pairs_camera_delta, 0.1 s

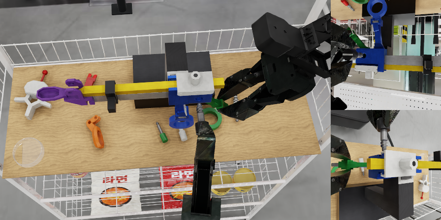R 109 -11 714, -62 38 69, -7 -90 43, 18. L 64 36 631, 11 -89 43, -2 -44 -90, 21. Camera 774, 0 -43 -90

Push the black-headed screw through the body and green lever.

R: position x=-2 y=-1 z=-3 rotation rx=+0.2 ry=-0.3 rz=+0.2 grip=-18 | L: position x=+0 y=+0 z=+0 rotation rx=+0.1 ry=-0.1 rz=+0.0 grip=-21
